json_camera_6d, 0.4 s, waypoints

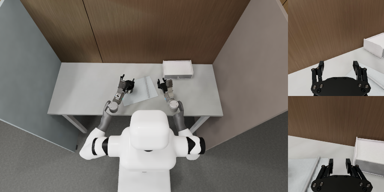R 134 -126 1329, -28 -78 56, 96 -25 12, 31. L -116 -135 1267, 35 -82 45, 92 40 1, 72. Camera 1250, 1 -45 -89
{"right": {"position": [0.134, -0.126, 1.329], "rotation": [-0.046, -0.572, -0.819, 0.960, -0.253, 0.123], "gripper": 0.031}, "left": {"position": [-0.116, -0.135, 1.267], "rotation": [0.187, -0.410, -0.893, 0.918, 0.396, 0.010], "gripper": 0.072}}

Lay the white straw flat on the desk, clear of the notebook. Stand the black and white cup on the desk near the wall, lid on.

{"right": {"position": [0.100, -0.114, 1.343], "rotation": [-0.065, -0.690, -0.721, 0.968, -0.218, 0.121], "gripper": 0.031}, "left": {"position": [-0.133, -0.080, 1.262], "rotation": [0.159, -0.534, -0.831, 0.941, 0.337, -0.037], "gripper": 0.072}}
